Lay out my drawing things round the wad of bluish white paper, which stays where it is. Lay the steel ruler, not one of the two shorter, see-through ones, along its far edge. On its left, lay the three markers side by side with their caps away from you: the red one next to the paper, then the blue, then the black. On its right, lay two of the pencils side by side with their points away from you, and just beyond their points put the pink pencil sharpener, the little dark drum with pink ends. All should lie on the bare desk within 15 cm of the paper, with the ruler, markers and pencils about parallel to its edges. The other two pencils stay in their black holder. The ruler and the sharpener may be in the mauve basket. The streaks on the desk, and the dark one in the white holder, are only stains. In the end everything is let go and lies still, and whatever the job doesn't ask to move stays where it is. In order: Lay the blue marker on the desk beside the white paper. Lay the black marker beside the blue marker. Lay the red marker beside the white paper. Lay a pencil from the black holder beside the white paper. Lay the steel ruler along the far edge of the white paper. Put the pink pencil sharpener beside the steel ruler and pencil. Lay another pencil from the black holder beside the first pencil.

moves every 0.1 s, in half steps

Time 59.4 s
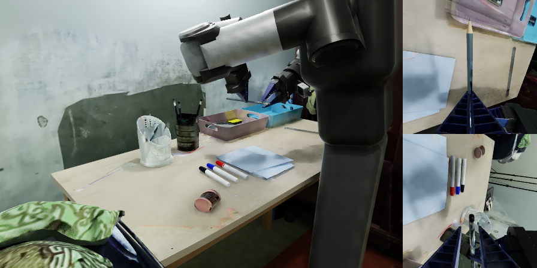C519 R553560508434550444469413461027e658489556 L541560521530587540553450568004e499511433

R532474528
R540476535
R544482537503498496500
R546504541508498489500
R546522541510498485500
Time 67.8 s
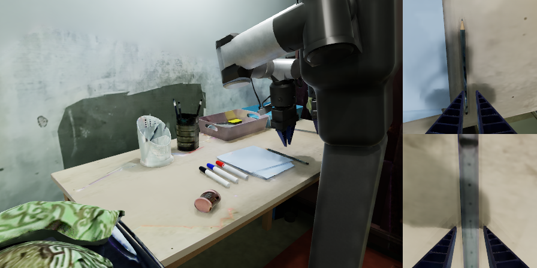C519 R634609569517598488443500418041e627473561 L578599505514599510579483559020e520518457

hold
hold
hold
R500500500500500500460
R502502499500500500460
R502502499500500500474
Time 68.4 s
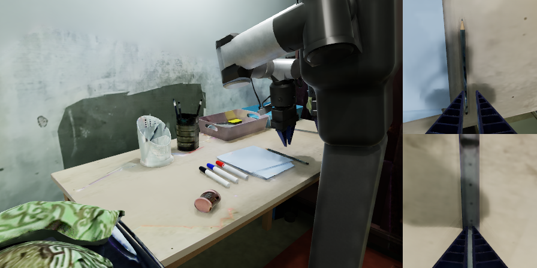C519 R634609570517598488443500418004e627473561 L578599505514599510579483559020e520518457

R501504497500500500493
hold
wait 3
R499496498
R497492499
R498494501
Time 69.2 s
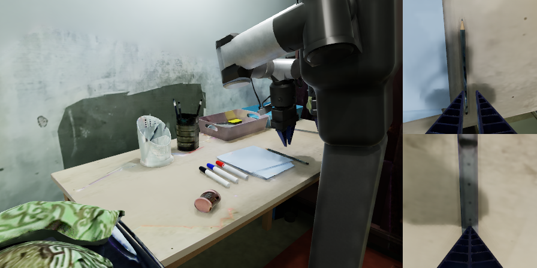C519 R634608570517598488443500418000e627472561 L578599505514599510579483559020e520518457

R500500500
R500500500
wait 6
R500500500500500500540
R500500500500500500540
R500500500500500500529
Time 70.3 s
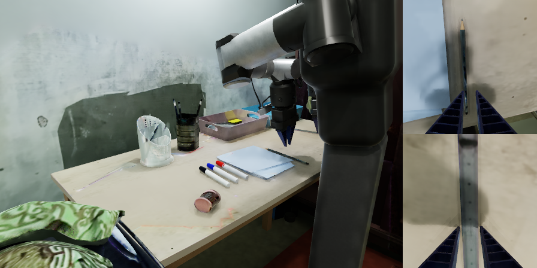C519 R634608570517598488443500418035e627472561 L578599505514599510579483559020e520518457

R500500500500500500510
hold
hold
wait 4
R500502500
hold
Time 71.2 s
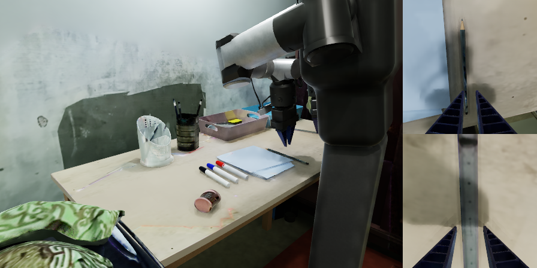C519 R633608570517598488443500418041e627473561 L578599505514599510579483559020e520518457

R502504499
R502506499
R502506499
R502504499
hold
